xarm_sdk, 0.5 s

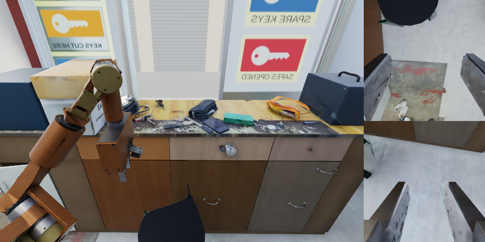R 616 -636 -66, 57 8 -82, 16 -99 1, 22. L 768 161 102, 0 0 -100, -100 -7 0, 42. Base. Camera 397 1 460, 88 0 -47, 0 -100 0
right.set_servo_cartesian([616.0, -636.3, -66.3, 179.2, -35.0, 9.5])
right.set_gripper_position(219)
left.set_servo_cartesian([767.7, 160.6, 102.0, -180.0, 0.2, -86.0])
left.set_gripper_position(430)
base.move(0.0, 0.0, 0.0)

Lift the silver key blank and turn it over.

right.set_servo_cartesian([645.5, -660.2, -5.2, 184.5, -36.5, 2.0])
right.set_gripper_position(210)
left.set_servo_cartesian([767.7, 160.5, 102.1, -180.0, 0.1, -86.0])
left.set_gripper_position(421)
